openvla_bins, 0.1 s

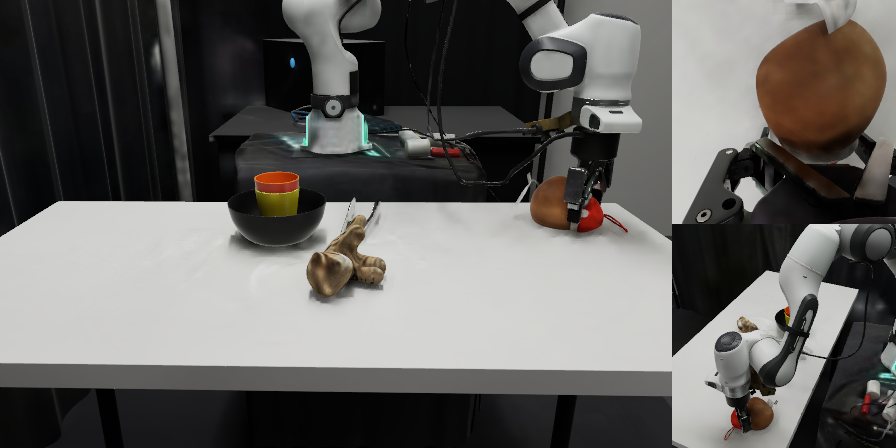R 449 -12 1037, 1 94 34, 70 -25 67, 85. Camera 373, -1 -94 -34

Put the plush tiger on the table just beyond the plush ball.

127 125 127 128 128 128 255
